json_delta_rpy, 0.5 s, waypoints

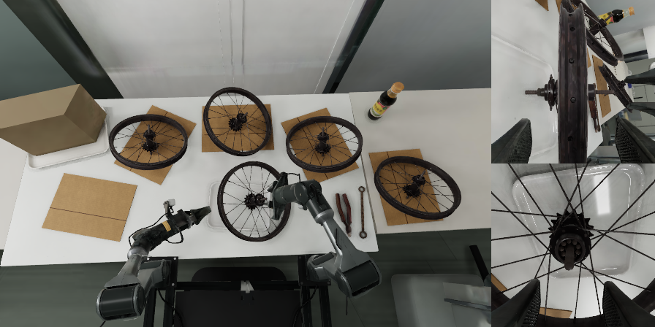R 233 -118 196, 13 42 -90, -97 26 -2, 45. L 199 121 168, 48 -82 -31, -13 -41 90, 62. Camera 0 -10 1193, 34 -2 -94, -3 -100 1

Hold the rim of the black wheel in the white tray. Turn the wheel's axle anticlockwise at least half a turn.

{"right": {"position": {"x": 5.7, "y": 12.5, "z": -46.9}, "rotation": {"roll": 0.9, "pitch": 1.8, "yaw": -2.1}, "grip": 0.44}, "left": {"position": {"x": 11.1, "y": -30.2, "z": -12.6}, "rotation": {"roll": 0.7, "pitch": 0.4, "yaw": 0.1}}}
